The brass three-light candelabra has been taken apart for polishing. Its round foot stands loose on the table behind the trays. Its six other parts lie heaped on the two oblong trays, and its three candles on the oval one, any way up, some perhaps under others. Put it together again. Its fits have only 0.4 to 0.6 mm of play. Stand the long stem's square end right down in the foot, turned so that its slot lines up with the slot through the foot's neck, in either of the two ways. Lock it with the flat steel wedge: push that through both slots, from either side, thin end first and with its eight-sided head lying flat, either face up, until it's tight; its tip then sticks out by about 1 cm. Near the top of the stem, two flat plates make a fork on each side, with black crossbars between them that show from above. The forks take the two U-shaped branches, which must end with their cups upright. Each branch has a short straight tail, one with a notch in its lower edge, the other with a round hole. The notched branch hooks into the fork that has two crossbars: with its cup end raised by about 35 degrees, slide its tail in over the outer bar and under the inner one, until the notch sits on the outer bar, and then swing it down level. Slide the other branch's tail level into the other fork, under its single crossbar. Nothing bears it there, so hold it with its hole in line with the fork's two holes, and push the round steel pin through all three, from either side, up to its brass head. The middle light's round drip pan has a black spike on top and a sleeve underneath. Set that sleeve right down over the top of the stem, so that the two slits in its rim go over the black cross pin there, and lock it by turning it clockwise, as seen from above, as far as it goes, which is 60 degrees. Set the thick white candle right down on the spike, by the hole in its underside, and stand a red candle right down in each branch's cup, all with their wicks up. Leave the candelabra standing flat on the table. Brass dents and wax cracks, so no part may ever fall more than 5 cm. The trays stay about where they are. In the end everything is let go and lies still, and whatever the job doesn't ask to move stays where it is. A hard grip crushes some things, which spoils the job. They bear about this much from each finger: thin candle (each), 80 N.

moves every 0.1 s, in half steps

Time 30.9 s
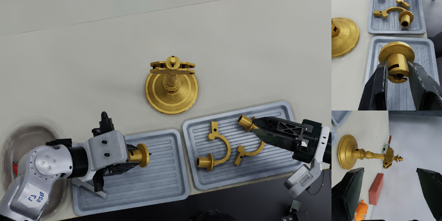C577 R539667281408522532479402506062e602647230 L490684271576563517525496403022e442646219

L582456527524490462490
L582456527524490462490
L582458527524490462490
L580458527524490464490
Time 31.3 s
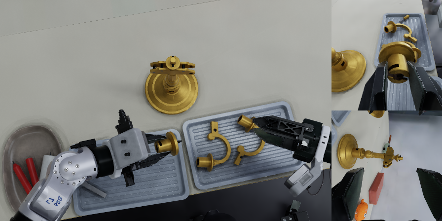C577 R539667282408522532479402506062e602647230 L505678276586541531533502406022e445653221

L581458525524490464490
L577460522524490464490
L572466519523490468490
L551472512519494477490
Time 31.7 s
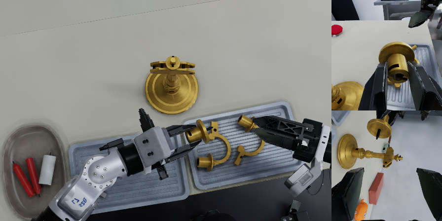C577 R539667282408522532479402506062e602647230 L518674280589519541540506409022e450662223

L543476511516496483490
L537478510513496484490
L539478508512496482490
L531478506511496484490
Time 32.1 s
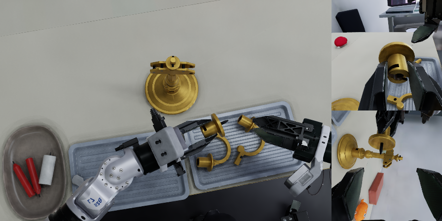C577 R539667282408522532479402506062e602647230 L523672282589509545544507411022e454667225

L524482503510498490490
L520484500508500491490
L520484500508500491490
L522480501508500489490
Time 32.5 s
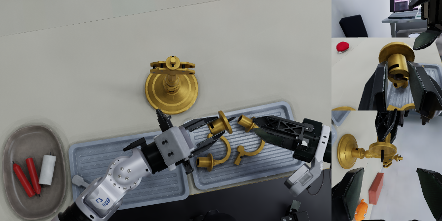C577 R539667282408522532479402506062e602647230 L526671283588505547546508412022e456669226

L522482501508500489490
L520482500508500489490e520518500
L516484499508502491490
L509484498507502495490
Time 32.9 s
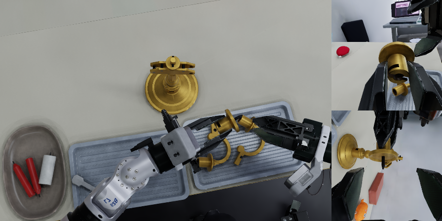C577 R539667282408522532479402506062e602647230 L529670284588500548548508412022e459672226

L505486497505502497490
L507484495505502497490
L507484495505502497490
L507482495505502497490
L505484495505502497490
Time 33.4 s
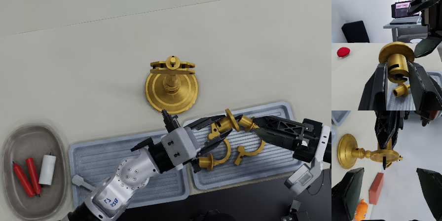C577 R539667282408522532479402506062e602647230 L529669284588499548548508412022e459672226

L505490497
L502494500
L502496500
hold
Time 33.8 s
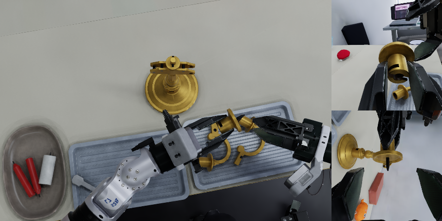C577 R539667282408522532479402506062e602647230 L529668284588498547547509412022e459672226

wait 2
R491504504
R482506507
R474510509500500498500
R470514506
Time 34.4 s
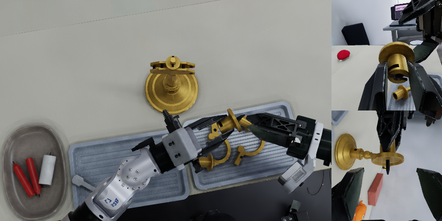C577 R537667283408522532479402505062e601648232 L529668284588498547547509412022e459672226

R476512505
R481512502
R484512501
R481508502
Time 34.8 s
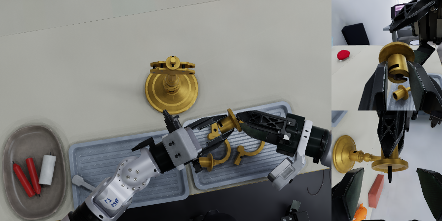C577 R533668284408522532478403506062e600651234 L529668284588498547547509412022e459672226

R483508503500500498500
R485508503
R483508503
R488504500
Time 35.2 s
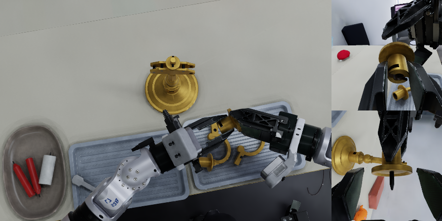C577 R530669285408523533478403506062e599653235 L529668284588498547547509412022e459672226

R492504498
R496502497
R496502497500498498489
R498500498500498498489
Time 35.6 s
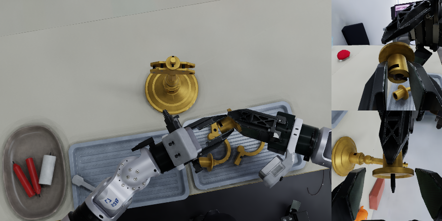C577 R530670285408524532477403507055e599653236 L529668284588498547547509412022e459672226

R498500498500498500473
R498498498500500500478
R498500500500500500487
R498500500500500500487
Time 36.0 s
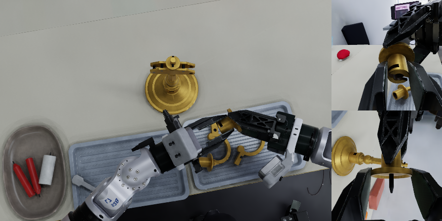C577 R530669285408524533477403506044e599653236 L529669284588498547547509412022e459672226

R498500498500500500487
hold
hold
hold
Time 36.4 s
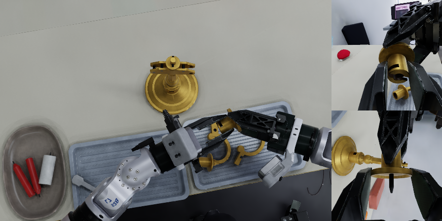C577 R530669285409524533477403506044e599653236 L529669284588498547547509412022e459672226

hold
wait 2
L500498500500500500514
L500498500500500500511
L500500500500500500509
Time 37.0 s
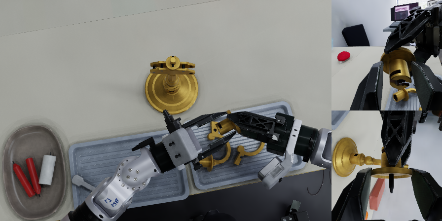C577 R530670285408524532477403507044e599653235 L530668284588497547547510412032e459672226

R501498504 L498506500
R501498504 L498506500
R502498502 L498506502
R501498504 L498506502
R501498504 L498506502
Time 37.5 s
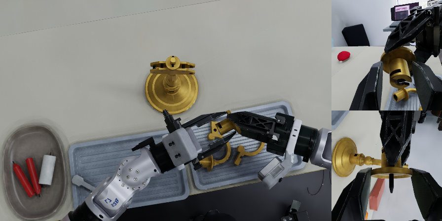C577 R530670285408524532477403507044e599653236 L529668284588497547547510412033e459672226

L498504500
hold
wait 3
R495496505506498493490 L489500494
R490490510513498488490 L478500487
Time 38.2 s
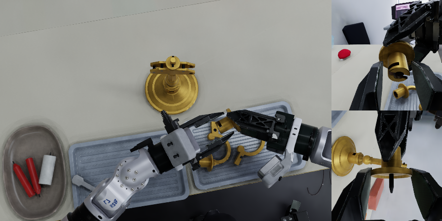C577 R529669286409524533476403504044e599653237 L528669283588498548548509413033e458671225

R482488517521496478490 L455496481
R480486518524496472490 L439492477498500498500
R479484522525496470490 L427486487497498495500
R481488521524496472490 L423480496495498493500
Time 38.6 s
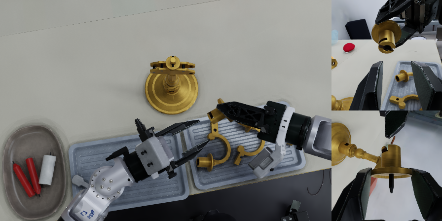C577 R526666289411531534464407491044e597652241 L518670280587500549549508413033e453669219

R485494515519498477490 L434478505497498493500
R486496518519498477490 L430482514493494494500
R486492520519498475490 L424482521493494494500
R486488520519498477490 L426486522491492496500
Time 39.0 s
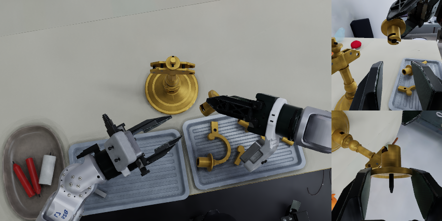C577 R522662292415539536452416477044e595651247 L505667282586500551551504414033e449663216

R485490521520498473490 L430486522493492494500
R483488525524498472490 L435486519493494494500
R479486530529498469490 L454490517495494497500
R481490531529498467490 L473492511
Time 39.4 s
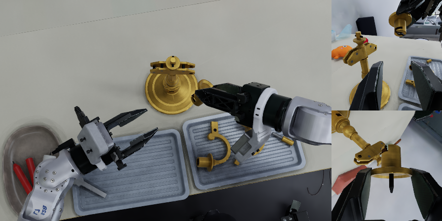C577 R518659295419544539442426465044e591649253 L496666284585501553553500415033e447661215

R481488533530498465490 L491494506
R481486533530500465490 L493496505
R483486535530500465490 L493496505
R483486535530500465490 L493496505
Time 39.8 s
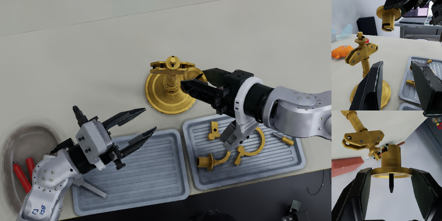C577 R513655299426551545432446450044e585646260 L496665285585501553553500415033e447660215

R484484538530500465490 L495496503
R483484535530500465490
R492490527521502476490 Le504508499
R495492525519502479490 Le504508499
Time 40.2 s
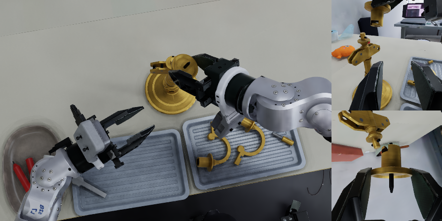C577 R509653303435556552426469440044e577641266 L495665285584500554554499416033e447660215

R494488527520502482490
R488482526522500482490 L502504498
R498488522515502487490 L502504498
R498492520513504486490 L502504498
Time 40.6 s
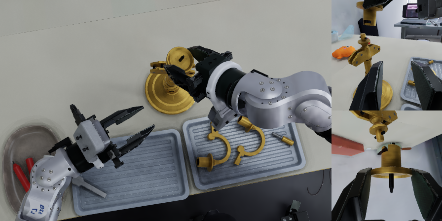C577 R507652306439557555425481437044e574639268 L495664285584500554554500416033e447661215

R496492520515504487490
R492492519517502487490
R498500518514502491490
R501504516511502494490
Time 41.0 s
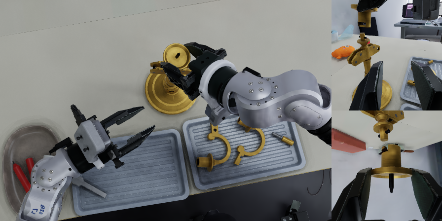C577 R506652307443557559424490436044e572639269 L495665285584500554554499416033e447661215

R500500512509502498490
R500498510506504499490
R500492508
R500490508
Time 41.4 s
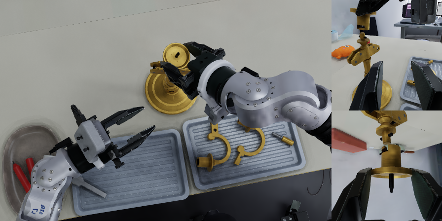C577 R506654308443557559424492435044e571639269 L495665285584500554554499416033e447661215

R501490506
R501490506
R501490506
R499492504
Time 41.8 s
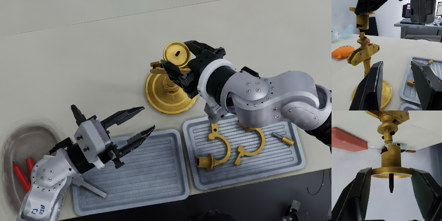C577 R506653309444557560423492436044e571639269 L495665285584500554554499416033e447661215

R500494502
R500496502
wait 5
R502504500
R504508501500502500490
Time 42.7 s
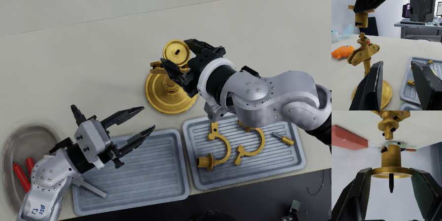C577 R506652309444556561423493436044e571639269 L495665285584500554554499416033e447661215

R506514501500504502490
R506518499500506502490
R506514501
R504510501
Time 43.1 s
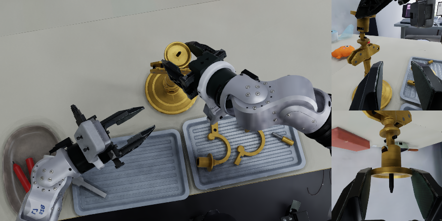C577 R506655309445555563422492438044e572641269 L495665285584500554554499416033e447661215

R502508500
R502508498
R502508498
R500508498
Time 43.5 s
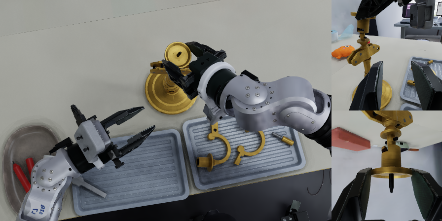C577 R506655309445555563422492439044e572641269 L495665285584500554554499416033e447661215

R500506500
R498506500
R498506502
R498506502
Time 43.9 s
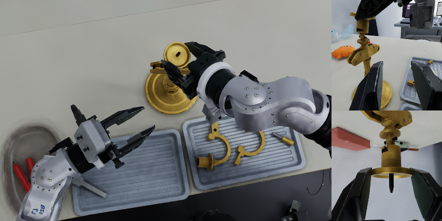C577 R506655309445555563422492438044e572642269 L495665285584500554554499416033e447661215

R497508504
R496506501
R496506501498500498490
R495506503497500495490
